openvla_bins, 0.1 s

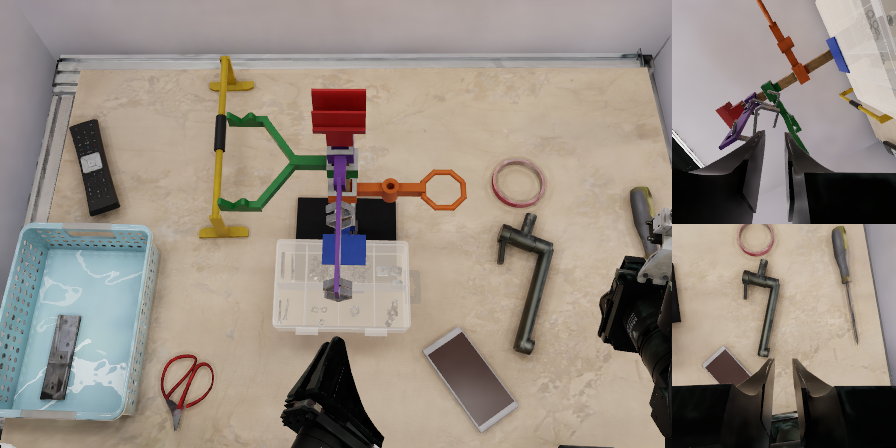R 337 92 744, 12 -42 90, 99 12 -7, 17. L 1 155 728, 45 -69 56, -50 33 80, 17. Camera 983, -2 -40 -92

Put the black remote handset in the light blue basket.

128 128 128 128 128 128 49 128 128 127 128 128 127 49
